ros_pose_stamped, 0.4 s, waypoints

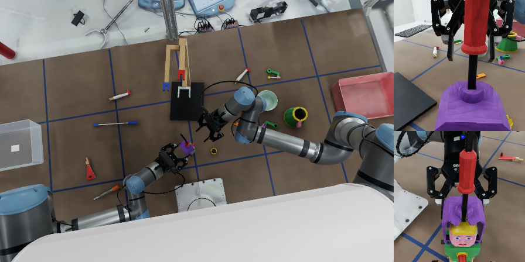R 338 -58 197, -31 65 -70, 90 44 0, 60. L 289 39 148, 42 -76 -49, -87 -49 0, 68. Camera 155 -8 1347, 18 -3 -98, -18 -98 -1
right_pose: {position: {x: 0.3381, y: -0.0579, z: 0.1971}, orientation: {x: -0.487, y: -0.781, z: -0.208, w: 0.330}}
right_gripper: {position: 0.0597}
left_pose: {position: {x: 0.2892, y: 0.0387, z: 0.1480}, orientation: {x: 0.746, y: -0.436, z: 0.434, w: 0.256}}
left_gripper: {position: 0.0678}

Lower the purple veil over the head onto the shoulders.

right_pose: {position: {x: 0.3381, y: -0.0582, z: 0.1975}, orientation: {x: -0.485, y: -0.784, z: -0.205, w: 0.330}}
right_gripper: {position: 0.0602}
left_pose: {position: {x: 0.2894, y: 0.0389, z: 0.1436}, orientation: {x: 0.746, y: -0.435, z: 0.434, w: 0.256}}
left_gripper: {position: 0.0275}
